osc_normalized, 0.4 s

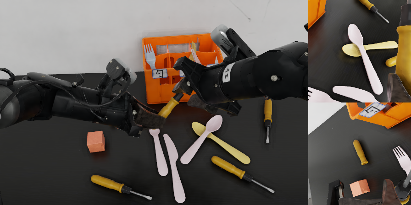R 377 -12 176, 51 49 -71, -23 -72 -66, 34. L 349 47 133, 14 -85 -51, -86 -36 36, 17. Camera 22 38 557, 66 2 -75, -1 -100 -4

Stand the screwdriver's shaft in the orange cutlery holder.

[0.011, 0.008, -0.024, -0.005, 0.004, -0.004, 1.00, 0.000, 0.000, 0.000, 0.000, 0.000, 0.000, 1.00]
